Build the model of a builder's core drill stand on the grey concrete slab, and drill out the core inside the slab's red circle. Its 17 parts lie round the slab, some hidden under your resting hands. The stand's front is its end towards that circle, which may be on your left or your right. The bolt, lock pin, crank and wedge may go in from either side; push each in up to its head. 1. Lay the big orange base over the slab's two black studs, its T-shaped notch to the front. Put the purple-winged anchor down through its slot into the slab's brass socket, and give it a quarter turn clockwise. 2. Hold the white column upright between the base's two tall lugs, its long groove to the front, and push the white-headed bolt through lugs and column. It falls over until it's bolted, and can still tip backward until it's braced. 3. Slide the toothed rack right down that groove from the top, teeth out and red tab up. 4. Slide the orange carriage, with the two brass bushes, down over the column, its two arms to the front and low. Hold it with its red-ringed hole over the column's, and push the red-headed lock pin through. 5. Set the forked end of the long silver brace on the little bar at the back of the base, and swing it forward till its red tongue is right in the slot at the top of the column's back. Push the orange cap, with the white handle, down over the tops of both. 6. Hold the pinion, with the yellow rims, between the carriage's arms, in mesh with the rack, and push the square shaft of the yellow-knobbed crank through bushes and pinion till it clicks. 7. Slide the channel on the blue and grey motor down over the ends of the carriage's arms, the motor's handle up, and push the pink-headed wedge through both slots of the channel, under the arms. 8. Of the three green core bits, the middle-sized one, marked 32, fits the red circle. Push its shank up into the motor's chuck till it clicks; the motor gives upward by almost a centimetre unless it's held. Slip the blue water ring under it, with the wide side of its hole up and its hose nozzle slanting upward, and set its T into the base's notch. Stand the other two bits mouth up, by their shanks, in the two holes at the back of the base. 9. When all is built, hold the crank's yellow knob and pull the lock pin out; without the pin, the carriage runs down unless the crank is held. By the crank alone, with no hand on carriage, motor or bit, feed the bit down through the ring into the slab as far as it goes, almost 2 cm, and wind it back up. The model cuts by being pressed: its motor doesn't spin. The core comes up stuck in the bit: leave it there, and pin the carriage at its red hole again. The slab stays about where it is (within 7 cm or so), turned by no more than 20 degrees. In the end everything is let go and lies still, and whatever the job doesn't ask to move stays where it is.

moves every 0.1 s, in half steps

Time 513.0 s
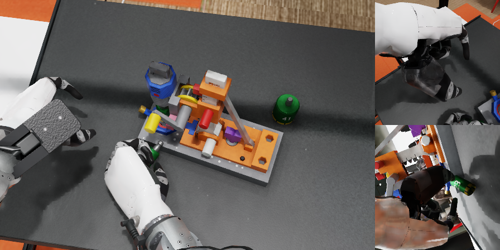C566 R483681316520567571410485540037e532632254 L462658326555581522539499408058e422620259

R506524511
R510522513
R508516513
R506512509
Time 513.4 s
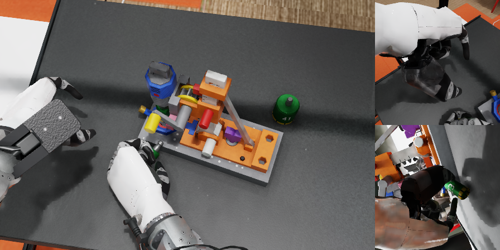C566 R484684317520567571410485540037e529633253 L462658326555581522539499408058e422620259

R505508505
R504506501
R502506502498502500485
R503506504498502500485
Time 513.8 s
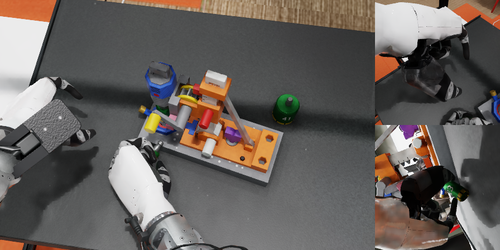C566 R485685318521567571410485541034e529633253 L462658326555581522539499408058e422620259

R503506504498502500466
R502504502498502500472
R500502500500502500482
R500502500500500500482
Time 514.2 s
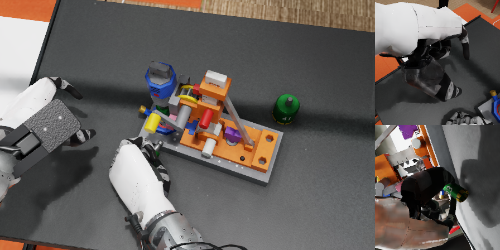C566 R485685318521567571410484541023e529633253 L462658326555581522539499408058e422620259

R502502500500500498482
R502484500
R504466499
R493450497
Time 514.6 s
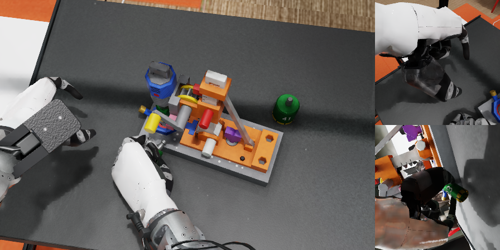C566 R487683318523568570411486543023e531632254 L462658326555581522539499408058e422620259

R494444499
R488460498
R490476500
R492488503
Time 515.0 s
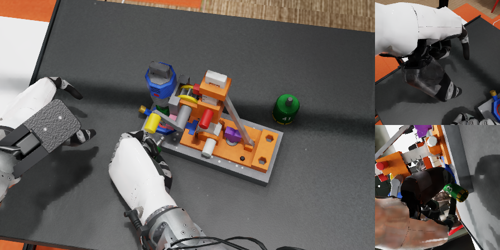C566 R486678318522569569410486542023e534630256 L462658326555581522539499408058e422620259

R497488505
R497488507
R497488507
R499492506
